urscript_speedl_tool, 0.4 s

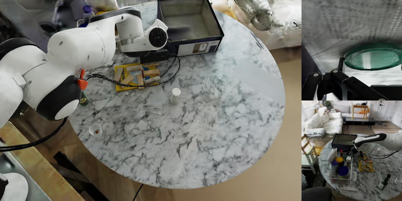R -20 765 741, -15 75 65, -98 -2 -20, 87. Camera 774, 1 89 46, 100 -1 0

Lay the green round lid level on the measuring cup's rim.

speedl(in_tool([0.095, 0.020, -0.204, -0.08, 0.02, -0.10]), a=5)
rq_move(120)
